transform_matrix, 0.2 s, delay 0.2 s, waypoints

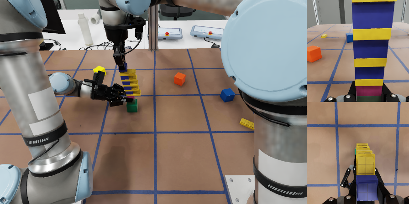R 458 127 260, 0 -1 -100, -100 -1 0, 31. L 459 110 80, 1 -96 -26, -100 -1 -1, 32. Camera -138 6 668, 69 0 -72, -1 -100 -1
right matrix: 0.015 -1.000 -0.002 0.458 -1.000 -0.015 -0.007 0.127 0.007 0.002 -1.000 0.260; gripper: 0.031
left matrix: -0.003 -1.000 0.009 0.459 -0.263 -0.008 -0.965 0.110 0.965 -0.005 -0.263 0.080; gripper: 0.032

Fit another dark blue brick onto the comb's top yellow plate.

right matrix: 0.016 -1.000 -0.001 0.457 -1.000 -0.016 -0.005 0.127 0.005 0.001 -1.000 0.252; gripper: 0.000
left matrix: 0.002 -1.000 0.015 0.459 -0.266 -0.015 -0.964 0.110 0.964 -0.002 -0.266 0.080; gripper: 0.000
